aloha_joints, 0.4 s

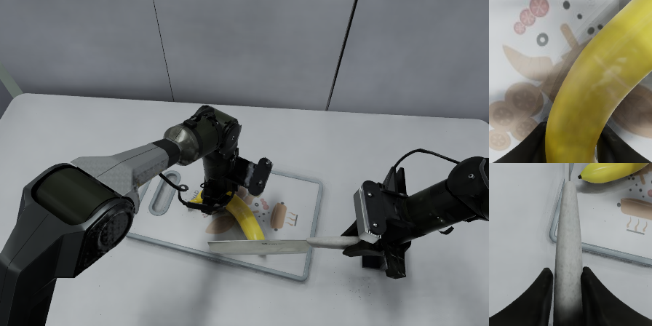R joints 9 100 -58 39 57 -110, 288 -137 120, -4 55 -83, 100 9 1, 18. L joints -27 131 -100 0 62 76, 403 91 28, 0 0 -100, -97 24 0, 34. Camera 18 8 710, 57 6 -82, 10 -99 0
[-0.477, 2.290, -1.747, 0.008, 1.076, 1.333, 0.34, 0.163, 1.741, -1.012, 0.688, 0.995, -1.917, 0.18]

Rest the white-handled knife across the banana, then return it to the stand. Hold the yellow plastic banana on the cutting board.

[-0.475, 2.206, -1.641, 0.020, 1.030, 0.953, 0.00, 0.154, 1.734, -1.028, 0.682, 1.019, -1.916, 0.00]
